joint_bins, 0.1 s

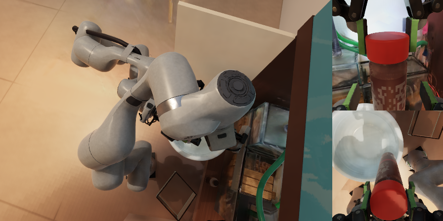R joints -8 -27 15 -76 8 50 44, 259 -200 703, 0 -1 -100, -55 -84 1, 53. L joints -7 -55 -43 -141 30 183 -64, 248 -195 640, 82 -57 -5, -57 -82 1, 88. Camera 137 -314 1310, 1 30 -95, 100 -5 0

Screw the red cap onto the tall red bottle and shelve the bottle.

126 125 126 122 127 131 132 41 120 124 132 124 128 124 129 254
